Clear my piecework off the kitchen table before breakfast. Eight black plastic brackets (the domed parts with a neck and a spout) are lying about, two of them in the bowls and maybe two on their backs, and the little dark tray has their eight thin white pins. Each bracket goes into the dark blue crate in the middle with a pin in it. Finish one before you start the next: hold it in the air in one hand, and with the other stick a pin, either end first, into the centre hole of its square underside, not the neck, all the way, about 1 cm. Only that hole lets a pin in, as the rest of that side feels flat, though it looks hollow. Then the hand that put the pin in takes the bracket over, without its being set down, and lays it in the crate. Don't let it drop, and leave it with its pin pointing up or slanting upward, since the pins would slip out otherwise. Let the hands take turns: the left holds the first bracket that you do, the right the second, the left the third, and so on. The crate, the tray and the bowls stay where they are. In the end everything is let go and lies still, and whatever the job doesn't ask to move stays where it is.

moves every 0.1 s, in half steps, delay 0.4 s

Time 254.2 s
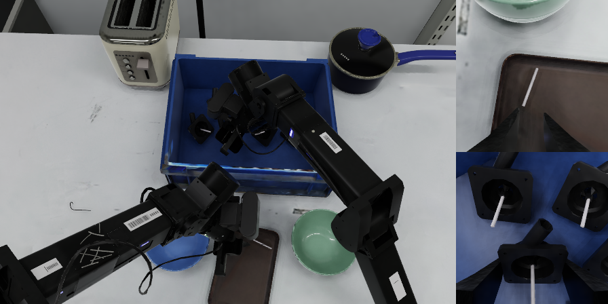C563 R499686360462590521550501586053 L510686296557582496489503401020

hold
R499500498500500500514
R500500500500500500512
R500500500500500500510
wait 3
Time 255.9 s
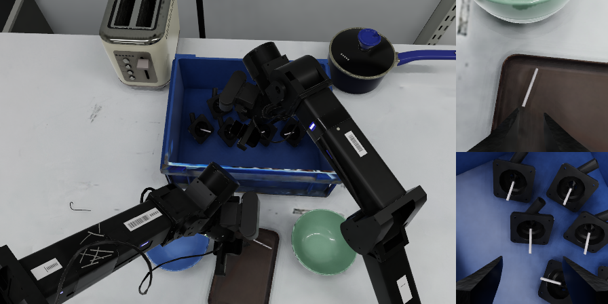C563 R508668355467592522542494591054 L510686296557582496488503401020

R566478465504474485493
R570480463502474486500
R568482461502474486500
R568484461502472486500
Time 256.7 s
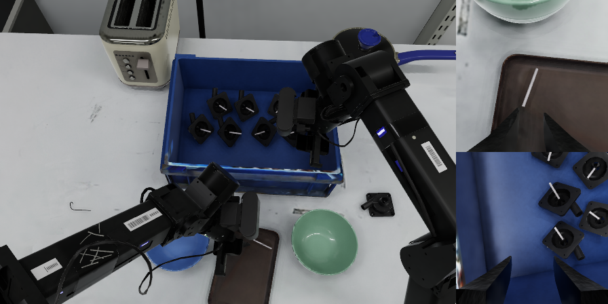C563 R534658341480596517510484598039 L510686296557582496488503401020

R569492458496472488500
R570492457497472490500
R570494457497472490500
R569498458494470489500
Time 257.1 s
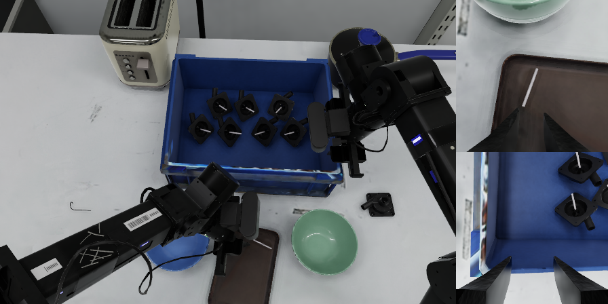C563 R547656334485598514493484599039 L510686296557582496488503401020

R568506457493470490500
R566508455493470490500
R562522459494470492500
R556538461492470493500
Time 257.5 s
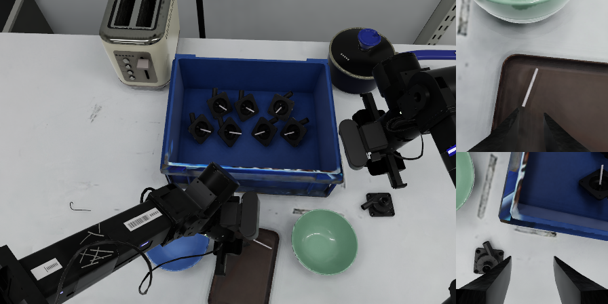C563 R560655327490599512477486596039 L510686296557582496488503401020

R549544468492470493500
R528524481498480497500
R515524486498480497500
R509532488496480498500
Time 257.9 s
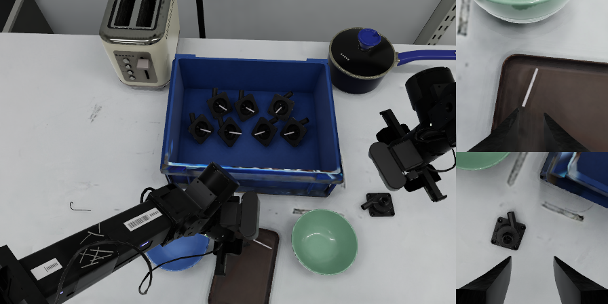C563 R573659320494600506461493592039 L510686296557582496488503401020

R510536487493480498500
R509530488495482496500
R507522490496486498500
R504518492497490500500
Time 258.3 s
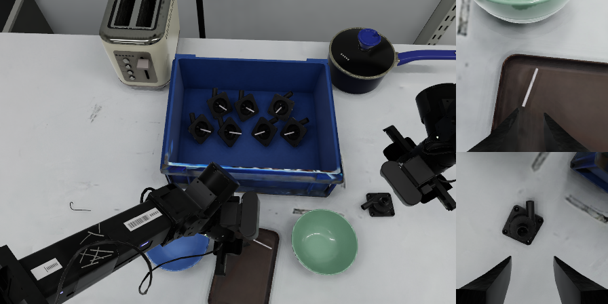C563 R578665316497600502449496586039 L510686296557582496488503401020

R500516493497492500500
R500516493497494500500
R501514492497494500500
R501514492497494500500
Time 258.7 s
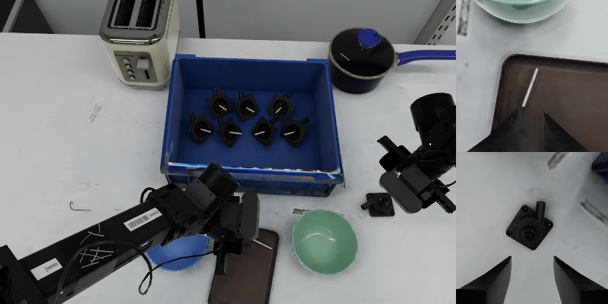C563 R580671315499600500441499581039 L510686296557582496488503401020

R500514490496496501500
R498508491
R498504491
R498500491
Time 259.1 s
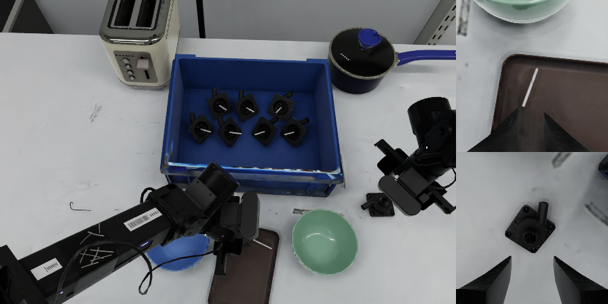C563 R580674315499600500439500579039 L510686296557582496488503401020

R498500491
R498500491
R498500491
R498500491
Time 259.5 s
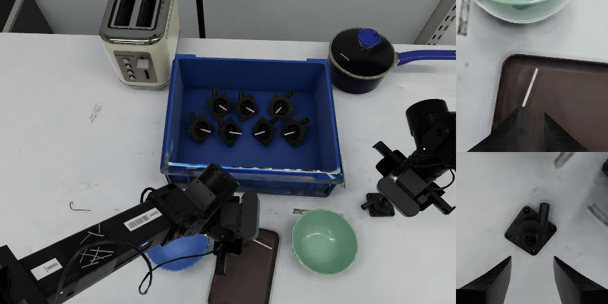C563 R580675315499600499438500579039 L510686296557582496488503401020

R500500493
R499498496
hold
hold
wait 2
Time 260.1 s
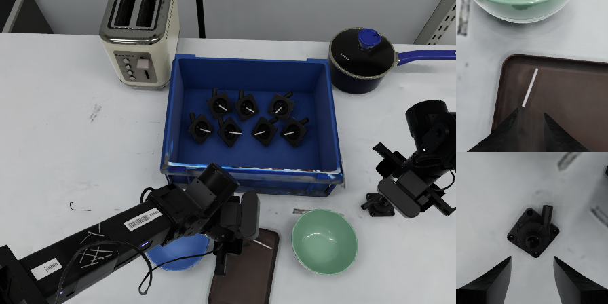C563 R580676314499600498438501578039 L510686296557582496488503401020

R498516501 L514508502
R498532501502498499500 L525514504
R499528506 L521512504
R500522507 L518512507
R502524506 L516514508
R502526503 L516516508
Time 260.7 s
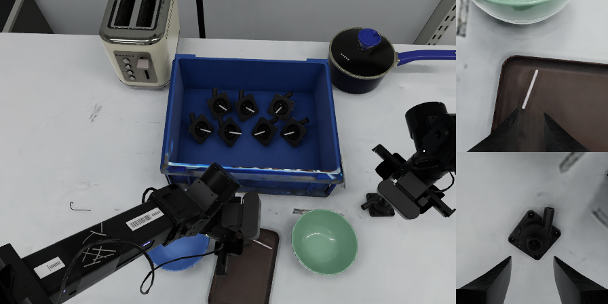C563 R580677313499600497438501578039 L512687295557582495488503401020

R502522506 L513512508
R502516506502502496500 L512510506
R501516504 L509510506
R502518503 L506512505
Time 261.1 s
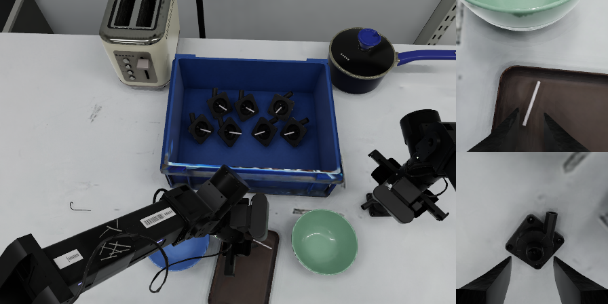C563 R580682313499600498437501578039 L515690296557582495487503401020

R502518503 L505514506
R504516505 L504512505
R504510505 L500510503
R502506503 L500506503
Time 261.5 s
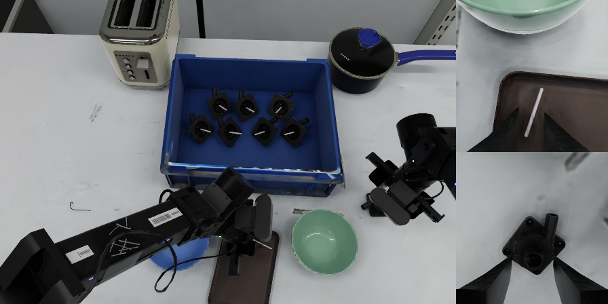C563 R580685314499600498437501578039 L517692296557582495487503401020

R502502503 L498504504
R504502502 L497504502
R504502502 L498506501
R504502502 L498504501
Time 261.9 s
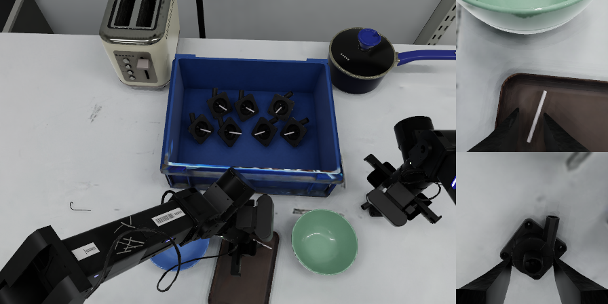C563 R580687314499600499437501578039 L518693296557582495488503401020

R501502502502500499461 L497504502500498503480
R501502502502500499461 L497504502500498503480
R500500500500500500475 L497504500500500503493
R500500500500500500484 L497504500
R500500500500500500484 L497504500
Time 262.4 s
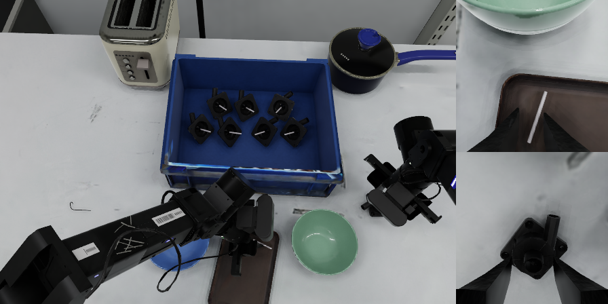C563 R580687314500600499438501578032 L518693297558582496488503401014

R500500500500500500484 L497504500
L497502500
L497502500
L497504500
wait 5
R500488500500502503490 L504494505502498499499
R499478498499504508490 L509486508503498498499
R492464496497508522490 L512474499505498494499
R486456491494512535490 L514460489507500490499
R474448485490512540490 L514440485502498483499
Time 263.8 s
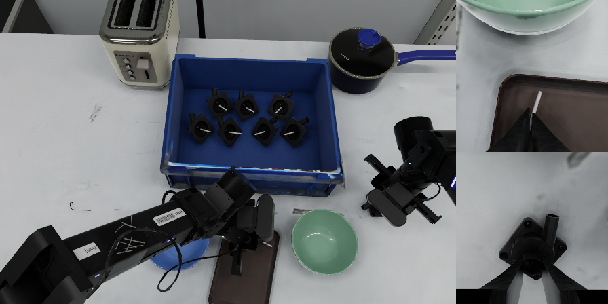C563 R580687314500600499438501578017 L518693296557582496488503401002

R463446478490512543490 L512426483496498478499
R458456471492512539490 L501418492492496479499
R456464471492510536490 L493412498490498480499
R462470476494510529490 L491416502491500482499
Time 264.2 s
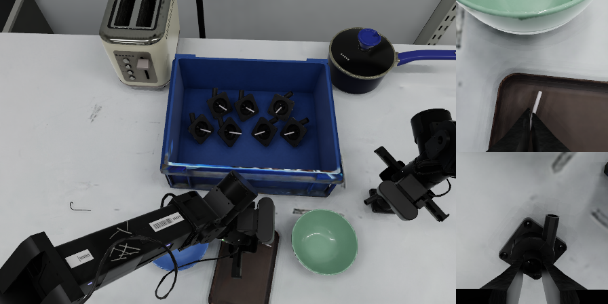C563 R580681315490599498442495582017 L517692296556583500489507401002

R460474477493510528490 L488418507491500482499
R458476477493510528490 L483418510492502483499
R456478475494510529490 L481416514494502482499
R453478478493512530490 L481416514494502482499
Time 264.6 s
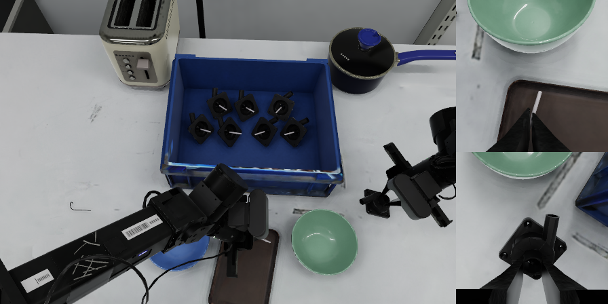C563 R573672311465594495452487586017 L515679296562579501494506400002

R452478479493512530490 L481414514493502480499
R454480482494512529490 L481418512494504482499
R447476480494514535490 L483414510493502480499
R437474480494514539490 L484412509492502479499
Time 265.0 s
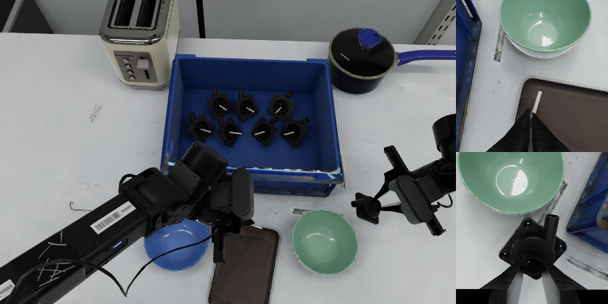C563 R567668307451587495459482590017 L509668300565576500498502400002

R430472480492516543490 L502422503494502479499
R430472483492516543490 L518438494497504482499
R429472486492518543490 L520458490498504487499
R430470487494518542490 L514470492499504488499
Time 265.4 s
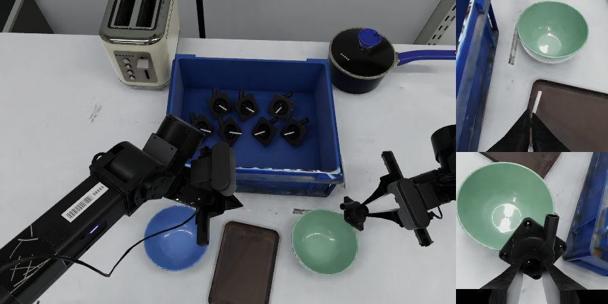C563 R559664303435576496470480593017 L504656304569572499501498400002

R431470492494518542490 L511476492499504488499
R431470494492516543490 L511474494499504488499
R432472496492516543490 L511474494499504488499
R432470499494516545490 L511474492500504487499
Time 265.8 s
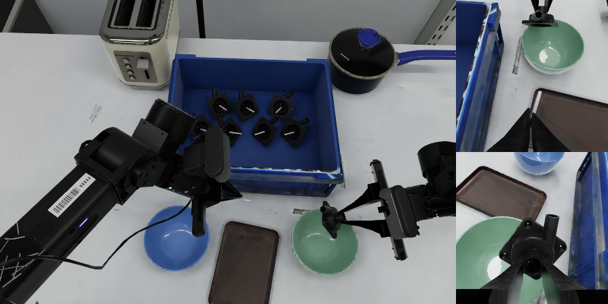C563 R547660299419558500485479597017 L504650305571570499502497400002

R432468503494516545490 L508480494501502492499
R439466508494516542490 L506488498
R460468510497512530490 L503494500
R468470511498512527490 L503496500
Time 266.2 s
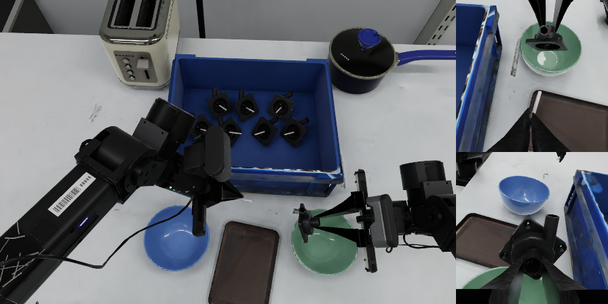C563 R535657297407537507500482598017 L505649305573569498501496400002

R470478510498512527490
R470478510499512526490
R476476511502512526490
R482478509501510524490
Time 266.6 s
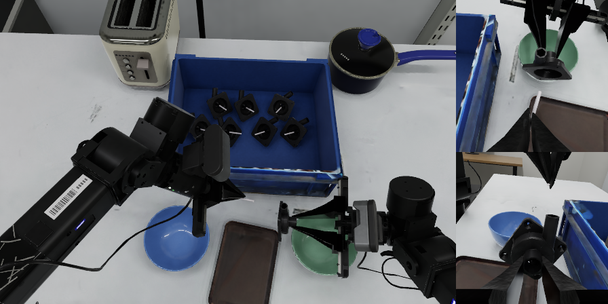C563 R526655297402517513512488599017 L505647304575567498500496400002

R486480508501510524490
R488480507503510520490
R488480507503508518490
R488482507504506515490
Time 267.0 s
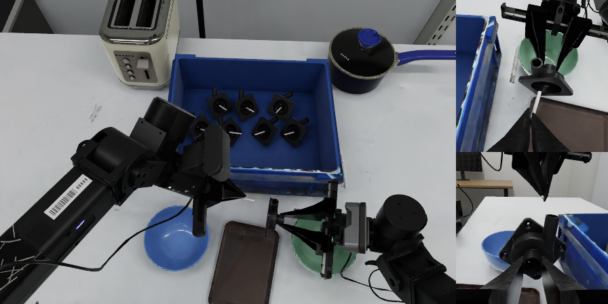C563 R521654298402504519519495598017 L505647305575566498500496400002

R489486506504506512490
R495486504505504506490
R500488503505502504490
R501490502
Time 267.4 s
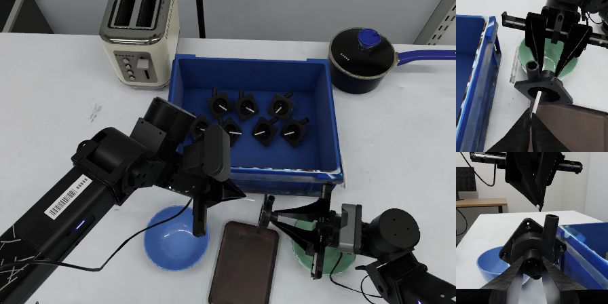C563 R519653299403493523524499597017 L506647304575566498500496400002

R501490502
R501490502
R501490502
R501492502
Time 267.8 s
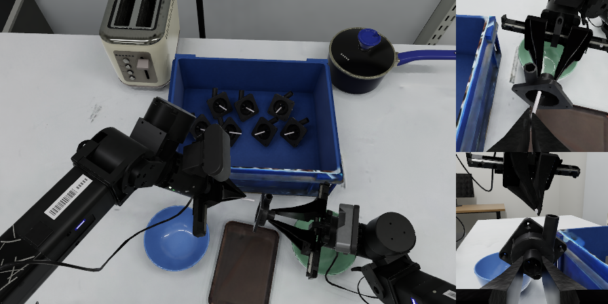C563 R518652299404491525525500597017 L506647304575566498500496400002

R501494502
hold
hold
hold
hold
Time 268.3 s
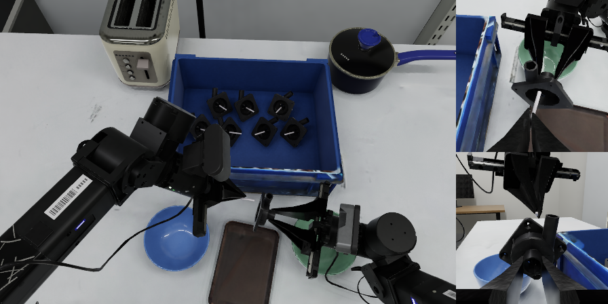C563 R518651299404490525525498597017 L506647304575566498500496400002

R500500500536504491490 L496512501504502515499
R500500500565508484490 L492524499508502527499
R500500500556506485490 L490524497505502524499
R501502502550506487490 L492522496504502522499
R500504500548506487490 L496520498506502521499
R500504500549506486490 L496522495505502524499
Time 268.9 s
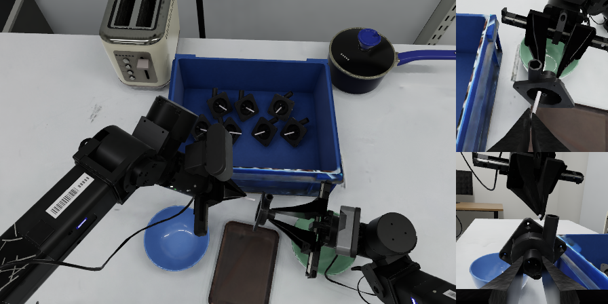C563 R518651299404489525526486596017 L506647305572570499500498400002

R500504500545506486490 L498522497506502521499
R500506500526504491490 L502518496504502519499
R500506500509502496490 L505512496504502519499
R500506500 L505508496502500516499
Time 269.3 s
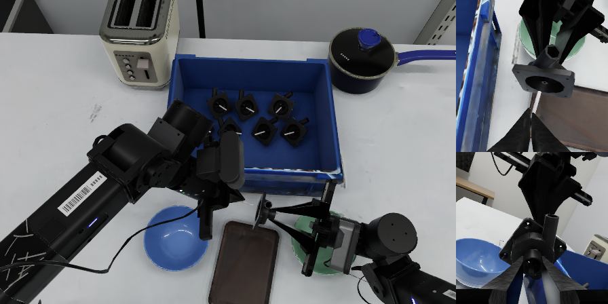C563 R518649298404489524527453584017 L505651304562579501499502400002

R500506500 L498508497500500510499
R500506500 L496506498
R500506500 L496504498
R500506500 L496504498
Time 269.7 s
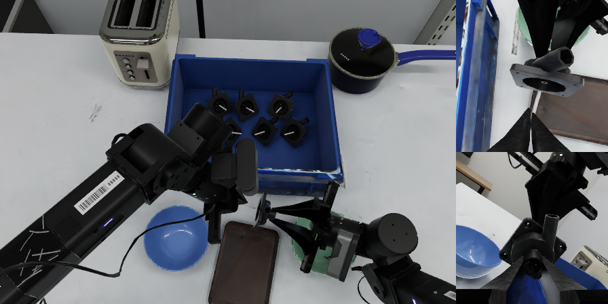C563 R518649297404489524526439575017 L506653304552585503496505400002

R500504500 L496504498
L496504498
L497504500
hold
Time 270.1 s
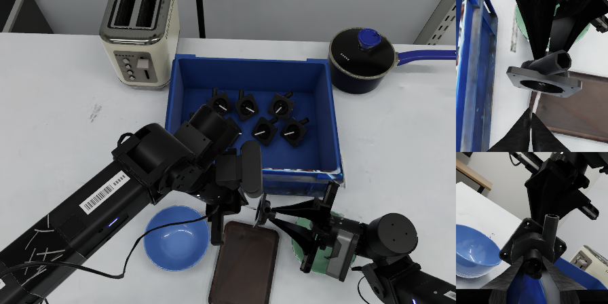C563 R518649297404489524526439575017 L506653304550586503496505400002

hold
hold
hold
L503500500
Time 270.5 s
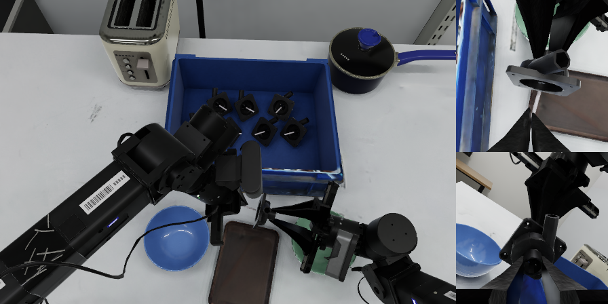C563 R518650297404490524526439575017 L506653303550587502496505400002

L506498501
L506496501
L504496499
L504498499
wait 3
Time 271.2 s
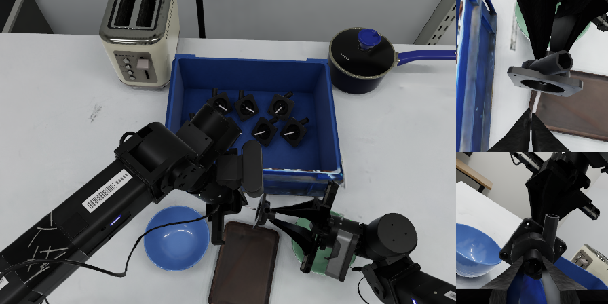C563 R518650297404490524526440575017 L506653304549587502496505400002

hold
hold
hold
hold
L502498499
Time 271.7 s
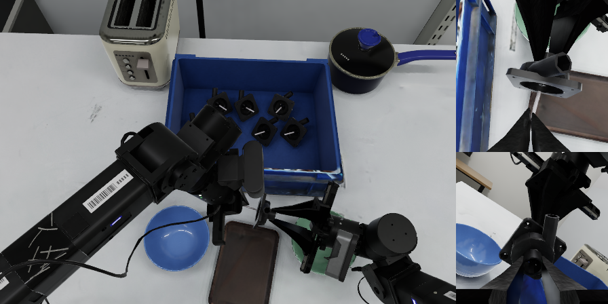C563 R518650297404490524526440575017 L507653303549587502496505400002

L503498498
hold
hold
hold
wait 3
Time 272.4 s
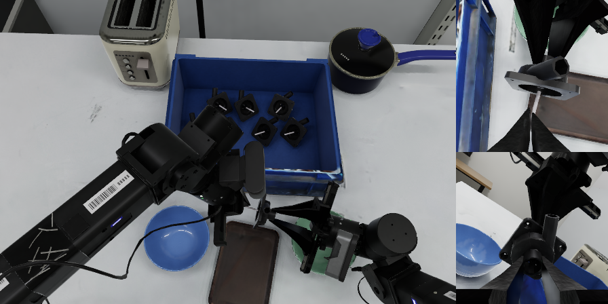C563 R518650297404490524526440575017 L507653303549587502496505400002

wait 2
L503502498
L509504496
L512502496
L516500495
L518500494
L520500490
R498498497 L520500490496504495499
R498496497 L518498491497504492499
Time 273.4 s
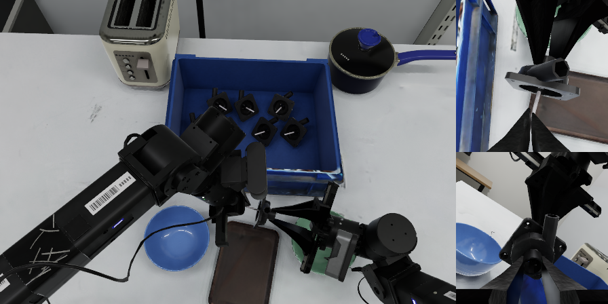C563 R518650298404490525526440576017 L507653303548588504497506400002

R499496496 L518498491497504492499
L508498497
L504498499
L504500499
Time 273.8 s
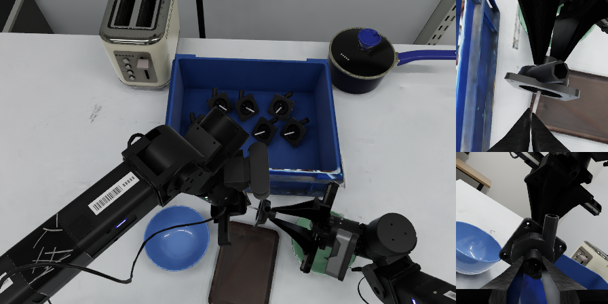C563 R518650298404490525526440576017 L508654303547588504498506400002

hold
hold
hold
hold
L502500499499500498519
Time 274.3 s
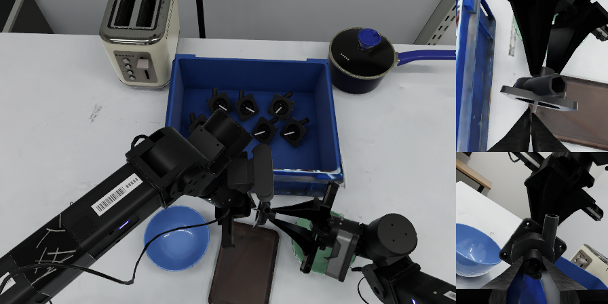C563 R518650297404490525526439575017 L510654303549587503497505400002

L502498499499500498519
L497500500500500500513
L493504500
L494504499
L494502499
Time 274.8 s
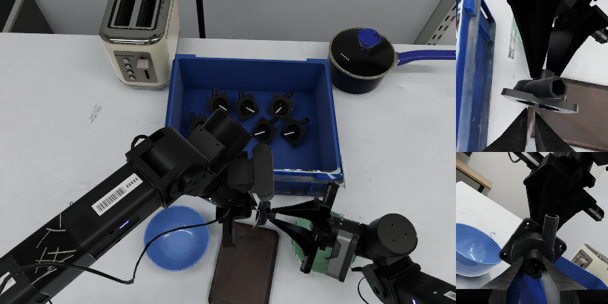C563 R518650297404490524525439575017 L511653302551586503497505400012

L494502499
L493500500500514503500
L493500500497526502500
L493500498496534501500
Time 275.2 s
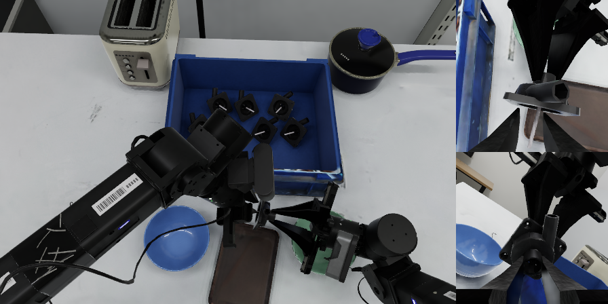C563 R518650297403490524525439575017 L511653302551586503497505400019

L494500495496536501500
L496500495497526500540
L498500494499512498540
L501498494499504498531
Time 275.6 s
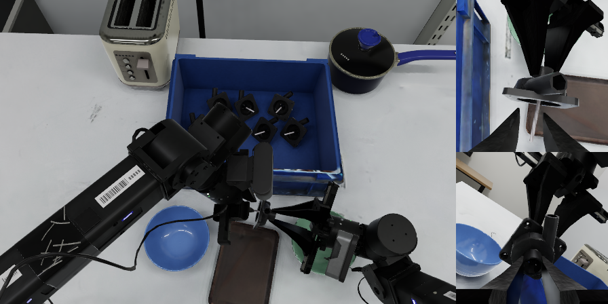C563 R518650297404490524526439575017 L510653303549587497487504401019

L502498496499502498512
L503498498
L503498498
hold
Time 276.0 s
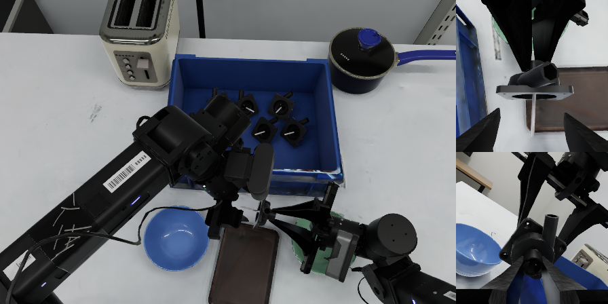C563 R518650297404490524526440575017 L509654302548587490475503403056

hold
L506504498497500490509
L512508499496500481509
L518506501498500477505
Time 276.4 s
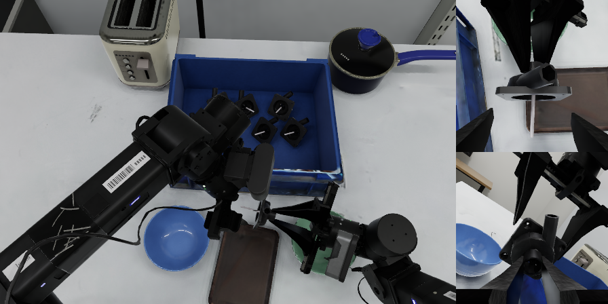C563 R518650297404490524526440575017 L510653302548587490475503403064

L521500502500502477500
L518498501500500483500
L516498501498500481500
L517498500497500480500
